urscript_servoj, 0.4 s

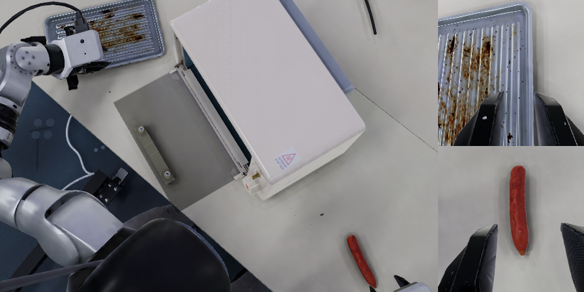R joints -4 -67 -11 2 24 10 73, 249 -234 73, 35 67 -65, 91 -41 6, 39. L joints 28 65 33 13 -24 2 -54, 216 388 59, 68 -17 -71, -51 -81 -30, 20. Camera 69 -39 919, 19 18 -97, 69 -73 0
servoj([-0.0745, -1.1625, -0.1955, 0.0278, 0.4109, 0.1778, 1.2827]) # right
rq_move(132) # right
servoj([0.4965, 1.1338, 0.5822, 0.2187, -0.4198, 0.0366, -0.9506]) # left
rq_move(193) # left

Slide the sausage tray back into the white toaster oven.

rq_move(129) # right
servoj([0.3189, 1.0640, 0.3897, 0.3984, -0.3321, -0.0830, -0.9175]) # left
rq_move(210) # left
